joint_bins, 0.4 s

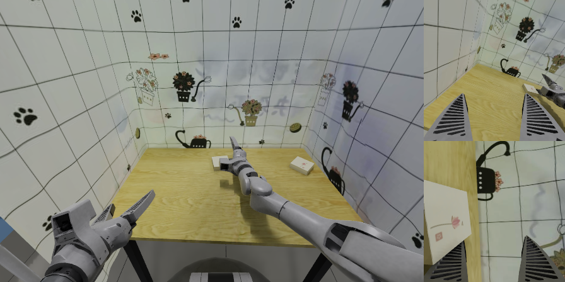R joints -42 -17 -50 -70 -46 -28 -5, 651 -72 78, 98 14 -17, 18 -6 98, 119. L joints 140 -18 -9 -167 -16 30 -11, 218 265 184, 94 2 -34, 13 -94 31, 118. Base. Camera -122 26 596, 85 0 -52, 0 -100 -1

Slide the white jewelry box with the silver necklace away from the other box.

133 135 122 134 126 136 130 253 128 128 128 128 128 128 128 252 128 128 128
